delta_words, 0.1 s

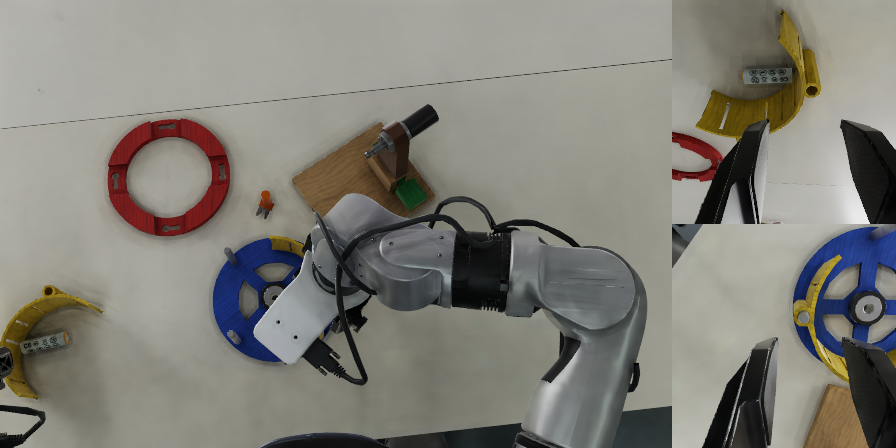R -13 818 127, -17 96 -20, -77 0 64, 33. L -345 818 74, -4 97 26, -98 1 -18, 40. Camera 919, 0 97 26, 100 0 0

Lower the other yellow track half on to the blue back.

R left 1 away 2 tipaway 0 open 1 L left 4 down 1 near 2 ccw 1 close 1
